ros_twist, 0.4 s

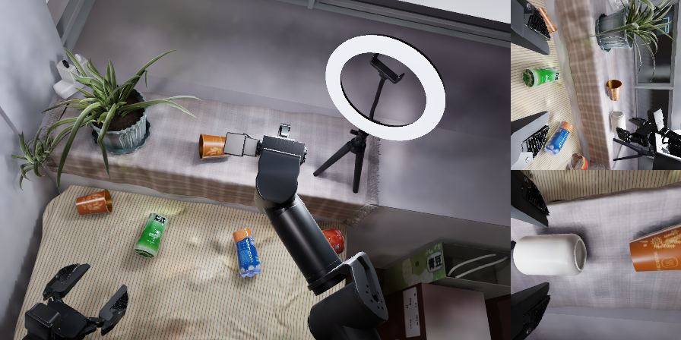R 693 -115 253, 46 -11 -88, 89 -3 46, 82. L 330 228 267, 87 -32 -38, -35 -94 0, 82. Camera 167 24 1144, 47 -8 -88, 11 -98 15

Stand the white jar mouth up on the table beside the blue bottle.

right_twist: {linear: {x: 0.019, y: -0.005, z: -0.037}, angular: {x: 0.00, y: 0.00, z: 0.00}}
right_gripper: {position: 0.082}
left_twist: {linear: {x: 0.000, y: 0.000, z: 0.000}, angular: {x: 0.00, y: 0.00, z: 0.00}}
left_gripper: {position: 0.082}
